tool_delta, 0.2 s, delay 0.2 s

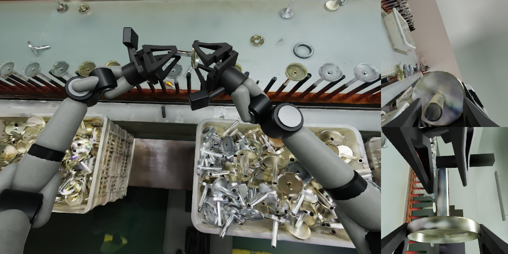R -4 331 288, -71 4 71, 2 -100 8, 63. L -63 330 299, 92 -18 34, -7 -95 -31, 37. Base. Camera 651, -6 95 30, 100 7 0

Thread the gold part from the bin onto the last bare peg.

R495498493500500500482 L501496494500500498501 B500500500
